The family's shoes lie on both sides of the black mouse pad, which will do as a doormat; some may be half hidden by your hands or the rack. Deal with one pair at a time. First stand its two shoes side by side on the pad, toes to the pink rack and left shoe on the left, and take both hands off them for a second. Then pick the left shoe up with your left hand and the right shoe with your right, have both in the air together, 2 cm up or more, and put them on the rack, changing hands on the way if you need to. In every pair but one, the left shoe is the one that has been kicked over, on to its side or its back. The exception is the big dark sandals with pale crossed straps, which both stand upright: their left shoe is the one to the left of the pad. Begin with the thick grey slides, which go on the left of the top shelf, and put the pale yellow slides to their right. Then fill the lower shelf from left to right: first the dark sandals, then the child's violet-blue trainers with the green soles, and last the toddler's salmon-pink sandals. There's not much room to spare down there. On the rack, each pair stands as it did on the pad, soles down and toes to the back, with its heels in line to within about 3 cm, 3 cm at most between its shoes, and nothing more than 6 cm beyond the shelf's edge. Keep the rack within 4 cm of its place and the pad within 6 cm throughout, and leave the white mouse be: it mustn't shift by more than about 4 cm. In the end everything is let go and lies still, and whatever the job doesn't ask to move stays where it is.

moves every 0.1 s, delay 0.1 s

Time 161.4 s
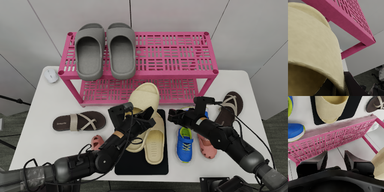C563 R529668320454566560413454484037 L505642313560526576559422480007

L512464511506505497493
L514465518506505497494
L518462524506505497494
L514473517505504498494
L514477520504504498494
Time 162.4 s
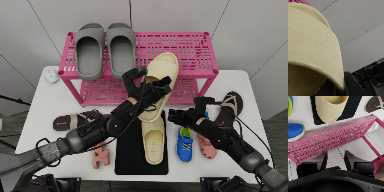C563 R529668320454566560413454484037 L519623331569515571550419469007

L513479537502503497494
L509483526502502498494
R496507498 L506485527501501499494
R493513495501500501500 L505485532500501500494
R491517494502501502500 L504484535
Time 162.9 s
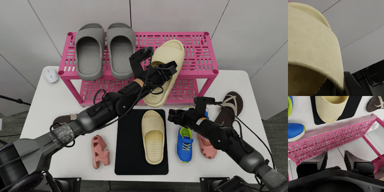C563 R529668320454565561413454484037 L523620343571515569547417470007

R486525489502502502500 L501484538499499501494
R481532486503503502500 L500485538498498503494
R485526488501503501500 L499487527499498502494
R486525486502505499500 L497490524498495504494
R483525481502506498500 L496490524498493506494
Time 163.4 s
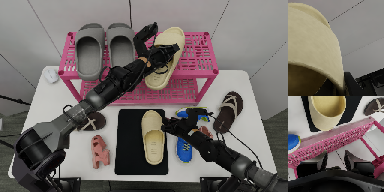C563 R523677315453561564414451484037 L525619358569521569551418475007

R485524482502505497500 L496489521498493505494
R486523479502506496500 L493491521499489507494
R483522475503507496500 L492492520499487508494
R485520476502507496500 L493492516499487507494
R486520476502509496500 L494494510500488507494
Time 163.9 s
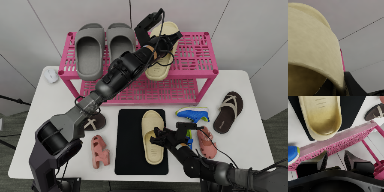C563 R515685306460559570412455488037 L523619369556533576562422488007

R483519475503508497500 L495495507501489506494
R481517475503508497500 L495495505501489506494
R485514480503507498500 L495494504502491505494
R487514491502505498500 L494493502502493504494
R490515499502504499500 L494493501502494504494
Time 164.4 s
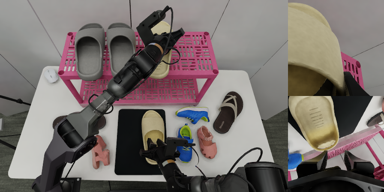C563 R509692297470559575409460495037 L521622373540539583570428501007

R490514502 L495492501502495503494
R490512503 L496491500503496503494
R490509503502500499500 L497491499503497502494
R491508503 L497490498503497502494
R493508503 L498490498503497502494
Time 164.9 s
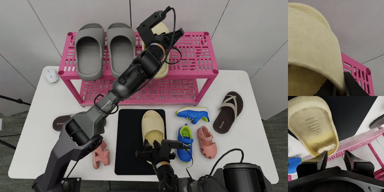C563 R506697298474558577408461498037 L519623374531541586573432506007

R493508503501501500500 L497490499503497502494
R493508503 L497491499503498501494
R494506503 L498490498503499501494
R496504502 L499489498
R497502501 L500490497
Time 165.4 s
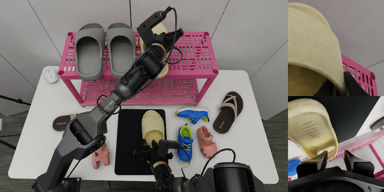C563 R505699299475558577408461500037 L518624375527542587574433509007

R497502501 L501489497
R497502501 L501489497
R498502501 L500490497
R498501501 L500493498
L499494499
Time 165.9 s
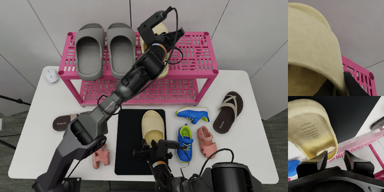C563 R504700299475558578408461499037 L518623374527541587574434508007

L499495499
L499495499
L499496499
hold
hold
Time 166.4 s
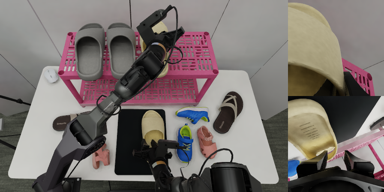C563 R504700299475557578408461499037 L518621374528540588574433507007

L501502501
L502502500
L501501500
hold
R497506509
R494513518 L501501501
R491517523
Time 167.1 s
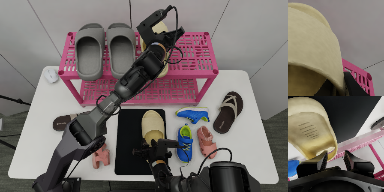C563 R504701302475557579408462499037 L518621374528540588574433507007

R489518522
R490516518
R492515514 L501502500
R494513510 L500502500
R495512508 L500502500
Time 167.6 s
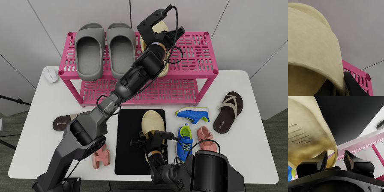C563 R501707311475556579408461499037 L518621374528539588574433506007

R496508503
R498506499
R499504497
R499504497
R499504497
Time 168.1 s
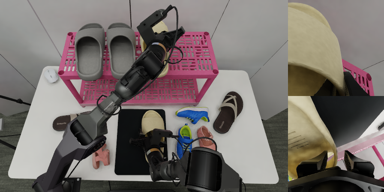C563 R500708312475556579408461499037 L518621374528539588574433506007

R500504497
R500503498499499499462
R500502499500500499462
R500501499500500500479
R500501499500500500490
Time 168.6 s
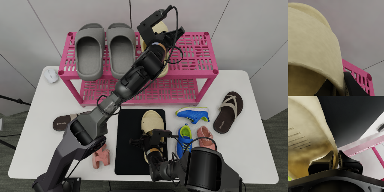C563 R500709312475557578408462498010 L518621374528539588574434506007

R501489499500500500491
R501477499500500500491
R501463499 L500504500
R502454500501499501492 L500507500
R502456500 L500508500
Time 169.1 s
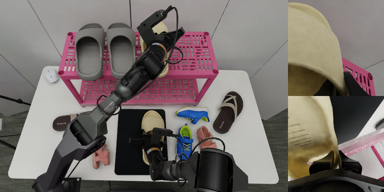C563 R500703311475558577408461499008 L518623374527541587575434507007

R503455499503496503492 L500503500
R505454498503495504492 L500500500
R507451497504494505492 L499499500
R508466499503496503492 L499497500
R509467497503494504492 L499497500
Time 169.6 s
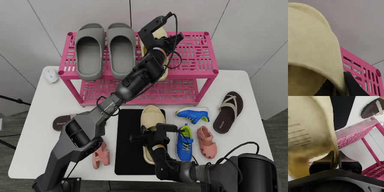C563 R500684310466555576411455492008 L518628374527542587575434508007

R511463495503493505492 L499497500
R511455494504491507492 L499499500
R508466497505493505492 L499497500
R509466495505493505492 L499497500
R510462493505491507492 L499499500
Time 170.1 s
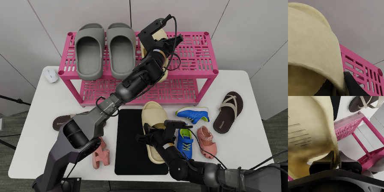C563 R503673308455550574416447485008 L518629374527541587575434508007

R511455491506489509492 L499500500
R511454488506488510492
R511454486506487510492
R509460487506488509492
R509461483506486509492
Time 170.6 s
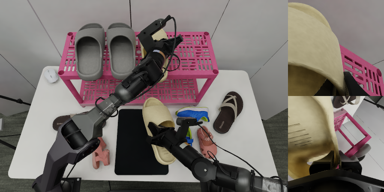C563 R506657303438539568428436472008 L518629374528540587574433507007

R509461479505485510492
R507467481505487508492
R511466487504490507492
R517463493504492507492
R515467495503494506492
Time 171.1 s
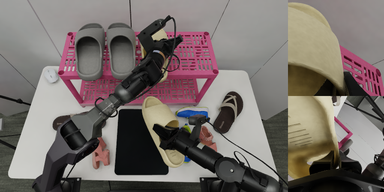C563 R511643298424528558444428460008 L518629374528540587574433507007

R516466501503497503492 L499501500499500500530
R520465510503502500492 L499501500499500500530
R525464516504505500492 L500500500500500500520
R527465520503507499492
R527468523503508498492
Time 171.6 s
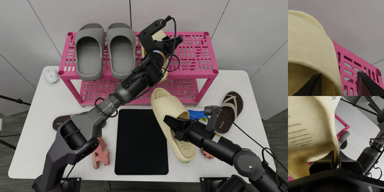C563 R518633302424527559444426461008 L518629374528539588574433506035

R527469525503509497492
R519478517503506497492
R516483521502506497492 L497498493
R517485528501507496492 L495496486
R520483536501509495492 L494494481499500500500
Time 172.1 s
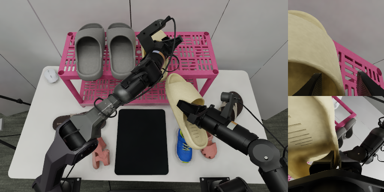C563 R527625311431529566438429467008 L517629373528540587575434507035

R515485525502507496492 L499494485
R513489527502506496492 L496494480499501501500
R512492533501506496492 L491495474498501502500
R514491540501508495492 L487494468497500503500
R510491529502506496492 L491495477
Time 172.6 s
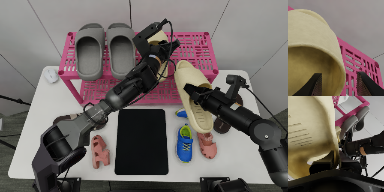C563 R533623326441536572430432477008 L514625363529541586575434506035

R510493531502506496492 L484498477496501504500
R511490536502506496492 L477503474494502507500
R513490544502507495492 L470505469492503509500
R511490533503506496492 L478504478494502507500
R509491532503506496492 L477506479493503508500
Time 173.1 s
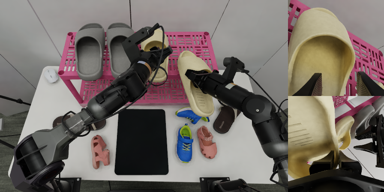C563 R536625338447543573425436484008 L506622354529546584579439507035

R508490537503506496492 L472508478492504510500
R508490544503507495492 L466510474490506511500
R507489533504505496492 L474508481492504508500
R505488533504505496492 L473509482492504508505
R502488537503504495492 L469511481491506510505
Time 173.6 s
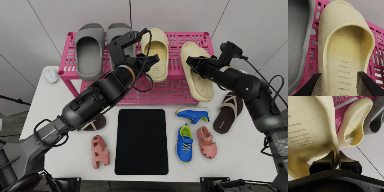C563 R538627352455549575420441491008 L496622345529556578585448506036

R501487543503505494492 L463513478490507512500
R500489530503503495492 L473510483492505508500
R493490525502502494492 L473511483492506508508
R487489526502502493492 L469514483492507509508
R483488530502503491492 L463516480491509511500
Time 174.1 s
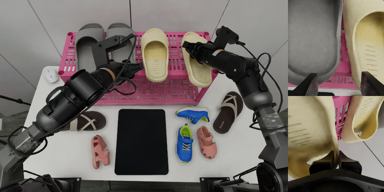C563 R539627366463553576415447496008 L483624338528565570591458503045

R489488522502503493492 L473513485492507508500
R483489512503502493492 L473514486492508508507
R475488504504501493492 L470516485492509508507
R468486502504501492492 L464519483491511509500
R478486501504501495492 L463521483491512509507
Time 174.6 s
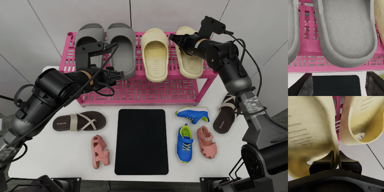C563 R531628374472559576410457500008 L469627333527574562595469495053

R490487501504500497492 L464524485492512509506
R497487500504500499492 L468524487493512508500
R499487500504499500492 L470526489494512507507
R499487500504499500492 L470528491495513506507
R499487500504499500492 L473526492495512505500
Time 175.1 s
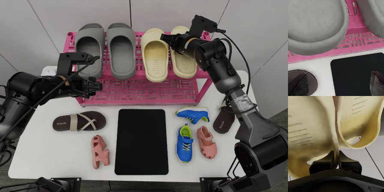C563 R527627374476560576408461501008 L453635329526581552597480483063

R499488500504499500492 L474528494496513505507
R500491500503499500492 L474529495496514505507
R500492500 L476528495496513505500
R500493500 L477528497496513505508
R499494500 L476531498495514505508
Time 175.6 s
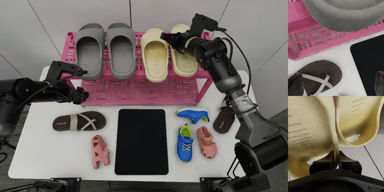C563 R527626374475559577408461500008 L440646328526585545594488467073

R500495499 L476533498495514504500
R500497499 L476536499494516505508
R500498500 L476537499494516505508
L478534500494515505500
L478535499493516505509
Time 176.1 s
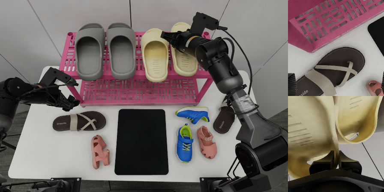C563 R527624374475557578408461499008 L427657328525589538587496450086

L477536499493518505509
L483530498493515503500
L483531496493517504506
L480533495492518505505
L478535495492522507500
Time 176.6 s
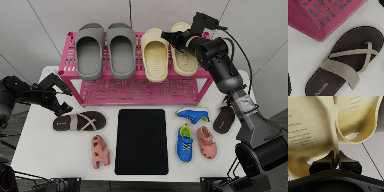C563 R527624374475557578408461499008 L418668329524593528574501433098

L478534494492523508500
L481530493493523508500
L482527494494523507500
L484527495495523507500
L484529495495523507500
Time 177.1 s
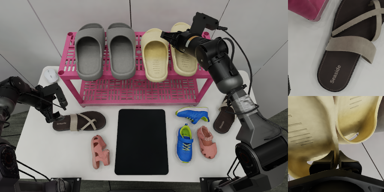C563 R526624374475557578408460499008 L409680326519597513549503413099

L486534495495523506500
L489537494495521506500
L493532494495516504500
L498529494496510502500
L500527496497505500500
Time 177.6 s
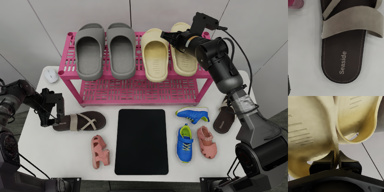C563 R526624374475557578408460499008 L403692325511599506521504402099

L502526496497504499500
L503523496497503499500
L504519496497502499500
L504517496497502499500
L505516495497502499500
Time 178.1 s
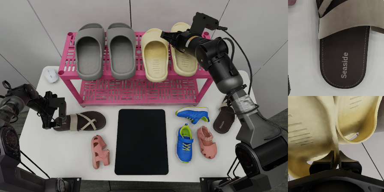C563 R526624374475557578408460499008 L403698325510599506518504402099

L505516495496502499500
L505516495496502499500
L504515495496502498500
L504512495497501498500
L505509495497501498500
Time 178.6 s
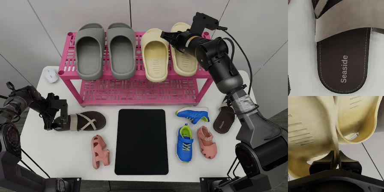C563 R526624374475557578408460499008 L403701325510599505516503401099

L505508495497500498500
L505507495497500498500
L505507495497500498500
L504506496497500498500
L503503497
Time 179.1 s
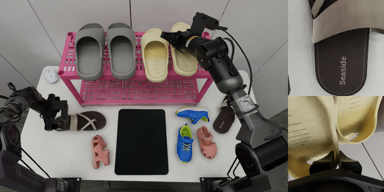C563 R526624374475557578408460499008 L403703325511599503515502401099

L503501498
L502500499
hold
hold
hold
